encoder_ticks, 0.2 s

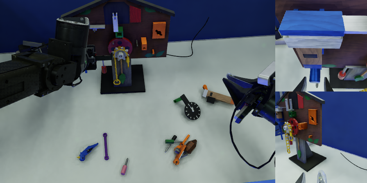R joints -11 95 21 85 -49 8, 370 -240 188, 77 63 8, 63 -77 0, 14. L joints -28 101 78 -6 -24 -12, 493 126 194, 86 -1 -50, -2 -100 -1, 21. Camera -43 22 618, 68 -6 -73, -9 -100 0
1925,3134,2292,3012,1486,2135,14,1732,3201,2931,1983,1772,1915,21

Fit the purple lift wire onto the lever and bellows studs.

1925,3134,2292,3012,1486,2135,13,1718,3183,2935,1910,1785,1895,19
